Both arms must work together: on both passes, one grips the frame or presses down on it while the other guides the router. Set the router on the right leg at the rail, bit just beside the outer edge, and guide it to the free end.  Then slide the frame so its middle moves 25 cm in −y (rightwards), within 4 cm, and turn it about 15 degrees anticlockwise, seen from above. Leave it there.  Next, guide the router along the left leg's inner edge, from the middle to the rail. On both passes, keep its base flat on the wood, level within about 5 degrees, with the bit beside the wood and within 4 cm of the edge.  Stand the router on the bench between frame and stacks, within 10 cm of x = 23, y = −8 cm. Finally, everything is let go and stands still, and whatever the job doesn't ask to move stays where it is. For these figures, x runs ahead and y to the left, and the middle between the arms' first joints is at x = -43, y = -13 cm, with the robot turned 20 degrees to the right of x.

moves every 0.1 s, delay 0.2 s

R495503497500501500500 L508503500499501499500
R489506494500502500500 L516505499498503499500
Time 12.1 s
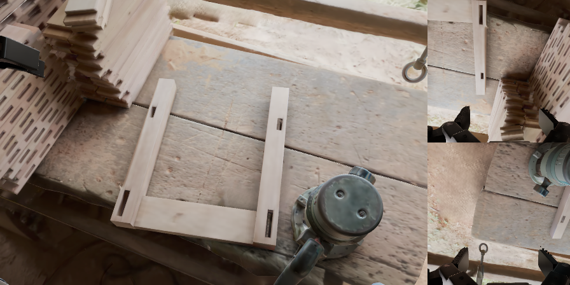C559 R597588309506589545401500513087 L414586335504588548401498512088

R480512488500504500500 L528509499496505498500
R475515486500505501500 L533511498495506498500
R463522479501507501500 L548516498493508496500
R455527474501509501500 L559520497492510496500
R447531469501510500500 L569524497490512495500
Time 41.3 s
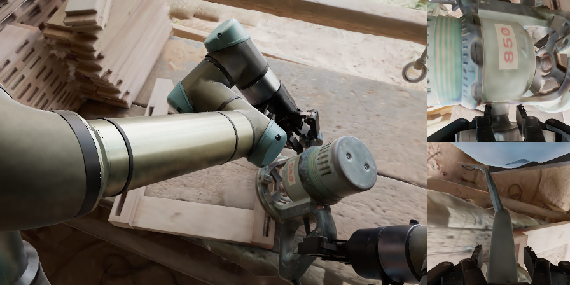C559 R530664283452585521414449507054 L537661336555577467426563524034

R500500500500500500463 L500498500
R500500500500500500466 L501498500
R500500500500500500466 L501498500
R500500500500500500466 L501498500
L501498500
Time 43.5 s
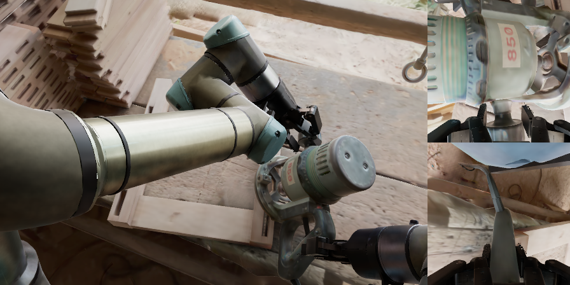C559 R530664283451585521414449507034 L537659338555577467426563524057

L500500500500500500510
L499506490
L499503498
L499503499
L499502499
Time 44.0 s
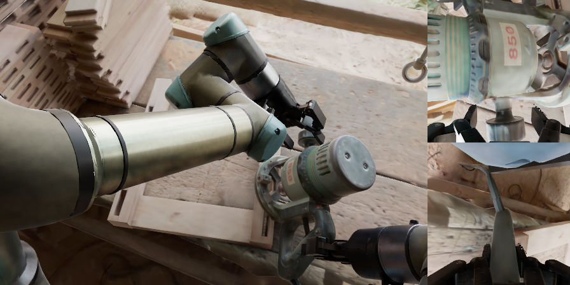C559 R530664283451585521414449507034 L537659338555577468426563524072

L499502499
L500502505500499503500
L501502511501499504500
L502504511504496511500
L501507506506494516500
L501508502507493520500
L501507502507493520500
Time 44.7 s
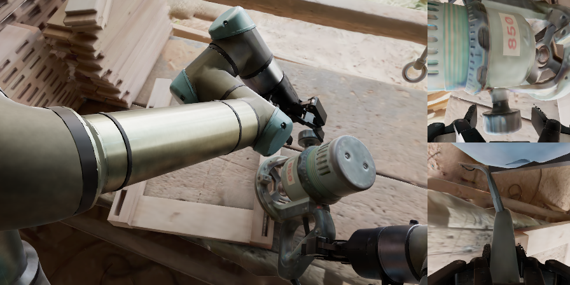C559 R530664283451585521414449507034 L537660341546584473418552522072

L502507501507493520500
L502506501507493520500
L501506502507493520500
L501507502507493520500
L500506501505495513500
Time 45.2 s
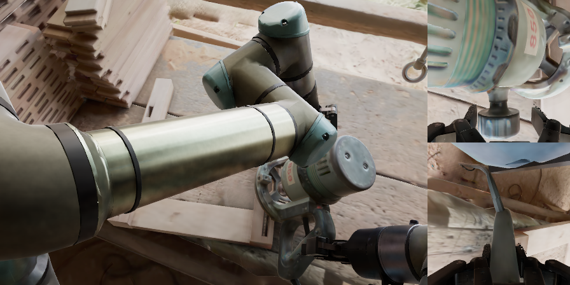C559 R530664283451585521414449507034 L538663342519597487404521517072

L501503500502498505500
hold
hold
hold
hold
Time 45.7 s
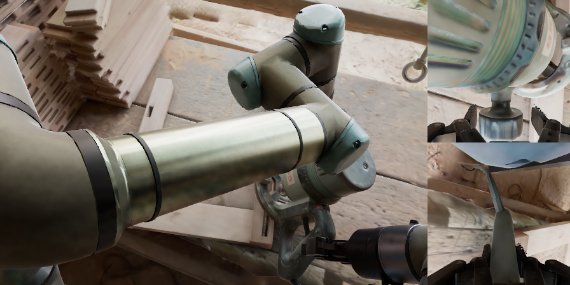C559 R530664283451585521414449507034 L538664342509599492401510513072

L501504500
L502507499
L503509499500500501492
L503509499500500501492
L502506500500500500492
L501502500
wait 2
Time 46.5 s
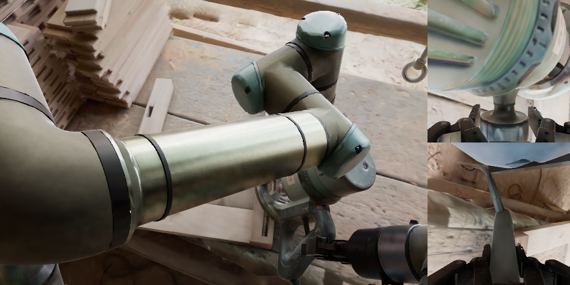C559 R530664283451585521414449507034 L539667342509599492401510513064

hold
L500500500500500500460
L500500500500500500460
L500500500500500500460
L500500500500500500460
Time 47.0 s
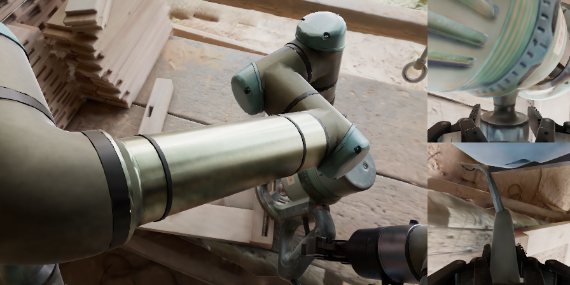C559 R530664283451585521414449507034 L539667342509599492401510513053

L500500500500500500460
L500500500500500500460
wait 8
R500499500 L500499500
R499497500500500499490 L500498500499500499490
R497494500499501496490 L499495500499501497490
R495490501499501494490 L499491500498502495490
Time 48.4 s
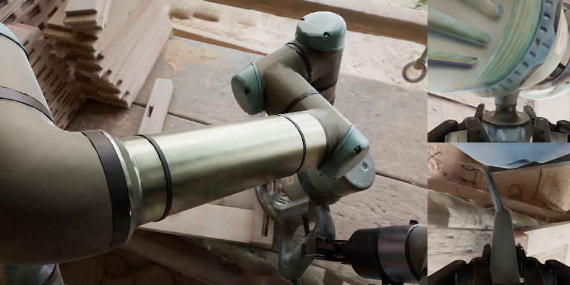C559 R530664283452585521414449508034 L539667342509599491401510513053

R493486502498502493490 L499487500499503492490
R493485502498503492490 L500486500498503491490
R491485500498503491490 L499486498498503490490
R491486499498503491490 L499486497497503491490
R489487496498503491490 L498487494498503491490
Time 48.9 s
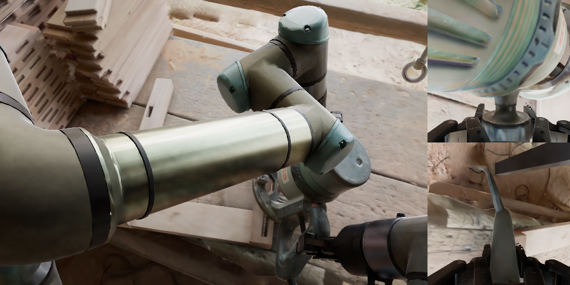C559 R526659282462591520409460513034 L538664341519597487404521516053

R489488496498503491490 L498488493498503490490
R488490494498503491490 L496489492498503490490
R487490494498503491490 L496489492497503490490
R487491493498503491490 L496490490497503490490
R487491493498503491490 L496491490498503490490
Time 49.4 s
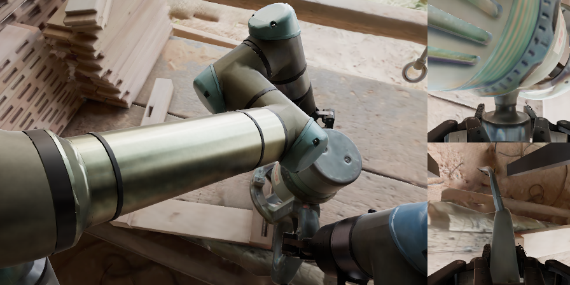C559 R521654279476596517405473518034 L536660337531593481408535520053

R487492492497503491490 L496491489498503490490
R486493492498504491490 L496491489498503490490
R486495490498503491490 L495493488497503490490
R486496490498503491490 L496493486498503490490
R486497487498503492490 L496494484498503490490
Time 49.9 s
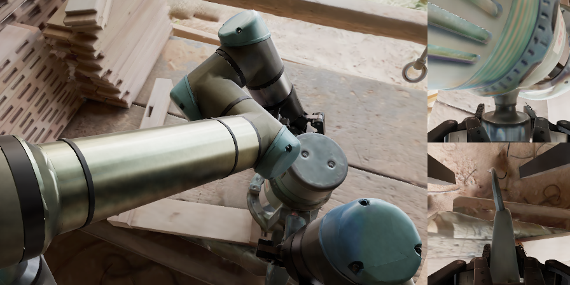C559 R515652275492599514404489524034 L533658332544587475415549522053

R485499486498503492490 L495496483498503491490
R487500487498503493490 L496497483498503492490
R489501489498502493490 L496497486498502492490
R493500492499502496490 L499497490499501494490
R494499496500501497490 L499497493499501496490
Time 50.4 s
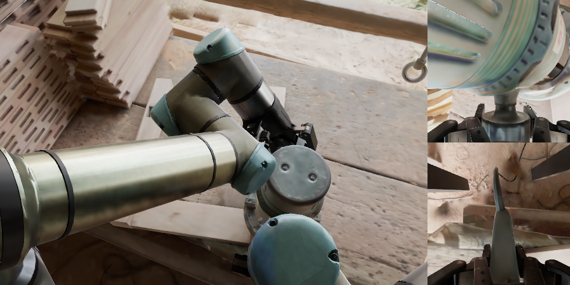C559 R509652268505599509404502529034 L531657324553580470423560523053

R497498500 L501496498
R498499501 L501496499
R500498501 L502496500
R500498501 L502496500
R500498501 L502496500
